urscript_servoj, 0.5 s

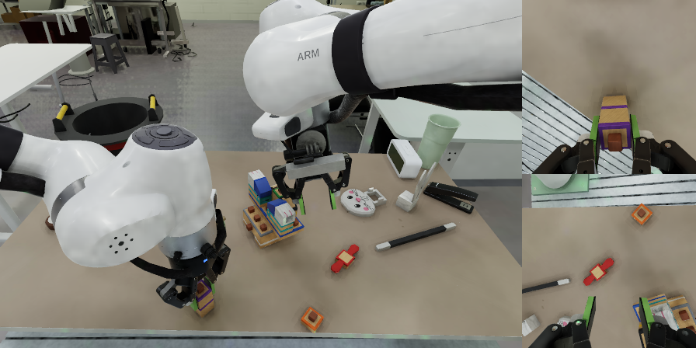R joints -30 -11 69 -118 7 96 -142, 329 -108 174, -21 -23 -95, -4 97 -23, 50. L joints -47 -22 -6 -158 -4 136 -93, 219 110 47, 0 0 -100, 72 -70 0, 32. Camera -64 7 562, 78 -1 -62, -1 -100 1
servoj([-0.5183, -0.2001, 1.2092, -2.0600, 0.1301, 1.6672, -2.4867]) # right
rq_move(102) # right
servoj([-0.8156, -0.3895, -0.1127, -2.7638, -0.0634, 2.3765, -1.6189]) # left
rq_move(157) # left

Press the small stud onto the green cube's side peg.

servoj([-0.3034, -0.5700, 1.0106, -2.3113, 0.3448, 1.7521, -2.4376]) # right
rq_move(103) # right
servoj([-0.8161, -0.4194, -0.1115, -2.7469, -0.0642, 2.3293, -1.6187]) # left
rq_move(255) # left
